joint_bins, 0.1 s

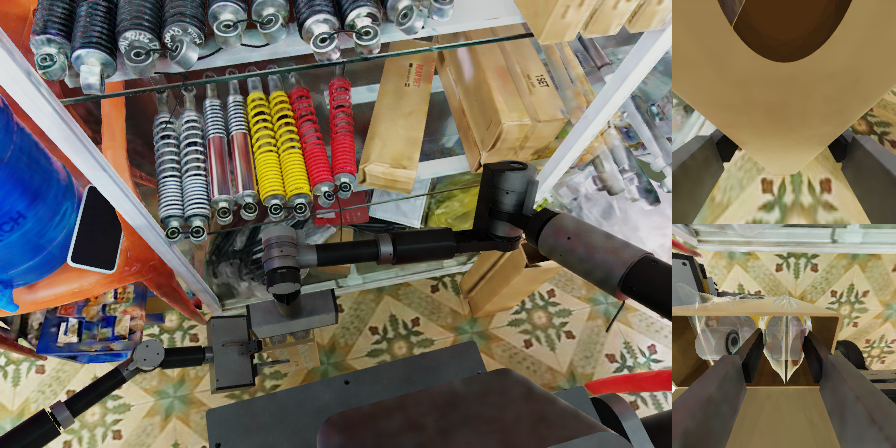R joints -32 104 9 -75 55 97 88, 315 65 319, 1 0 -100, -5 -100 0, 30. L joints -99 -54 155 -96 -95 32 85, 318 115 183, -4 -88 -48, -100 5 0, 52. Camera 93 44 1210, 44 -11 -89, -24 -97 0

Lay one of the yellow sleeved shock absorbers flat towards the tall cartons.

128 128 129 129 129 128 126 63 128 128 128 128 128 128 128 129
